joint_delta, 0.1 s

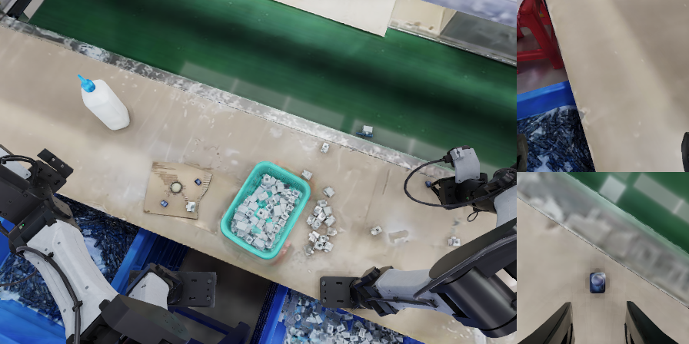R joints -49 95 57 -39 -22 -61, 258 -433 54, 41 8 -91, 23 -97 2, 34. L joints 51 66 44 -14 0 0, 227 505 183, 51 63 -58, 77 -63 0, 97. Camera 48 20 814, 30 1 -96, 2 -100 0

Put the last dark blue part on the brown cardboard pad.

R508538494526503498501 L500500500500500500501
